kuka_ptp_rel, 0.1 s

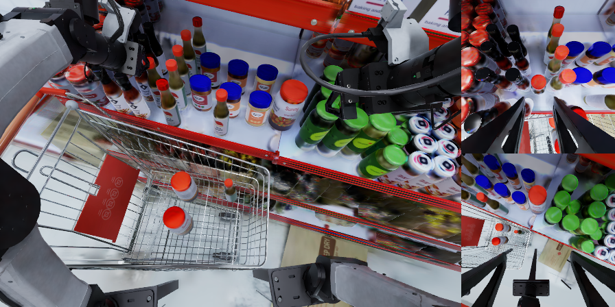R joints -12 78 97 -84 -7 -12, 277 -269 311, 45 2 -89, 2 -100 -1, 98. L joints -5 116 103 -36 11 13, 538 146 198, 63 -26 -73, -38 -92 0, 43. Camera 61 -9 583, 45 -11 -88, -12 -99 6

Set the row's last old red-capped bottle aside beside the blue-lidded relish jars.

L: PTP_REL {A1 0.01, A2 -0.10, A3 -0.27, A4 0.25, A5 -0.04, A6 -0.02}
